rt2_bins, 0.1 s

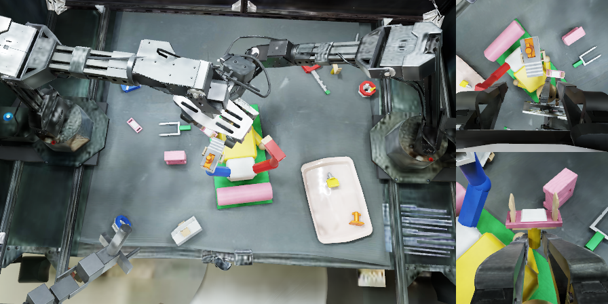R 0 68 87, -70 50 -51, 61 79 -6, 11. L -63 53 249, 1 -11 -99, 51 86 -9, 70. Camera -292 25 909, 28 0 -96, 5 -100 1

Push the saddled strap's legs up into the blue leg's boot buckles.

0 123 125 127 134 136 137 255 129 128 129 128 129 129 0
